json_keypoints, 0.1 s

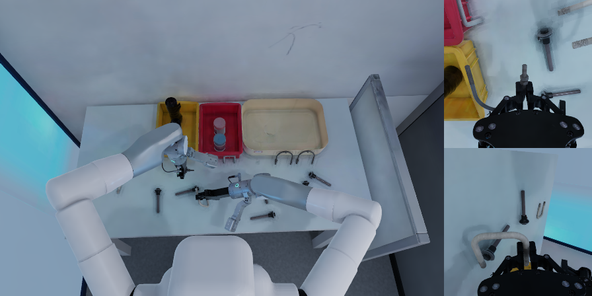R 362 74 98, -3 87 -49, -12 48 87, 8. L 460 135 130, 8 -3 -100, -100 6 -8, 5. Camera 10 -15 1262, 43 1 -90, 1 -100 0
{"right": {"points": [365.2, -30.7, 156.0, 363.6, 67.5, 85.6, 360.3, 80.9, 109.8]}, "left": {"points": [450.8, 138.7, 249.4, 447.6, 135.5, 128.9, 472.4, 134.1, 130.8]}}

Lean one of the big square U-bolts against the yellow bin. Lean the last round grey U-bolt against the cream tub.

{"right": {"points": [363.3, -12.4, 141.2, 363.9, 94.5, 85.9, 364.2, 102.2, 104.4]}, "left": {"points": [467.1, 128.6, 252.0, 467.3, 126.1, 131.7, 487.2, 124.6, 133.4]}}
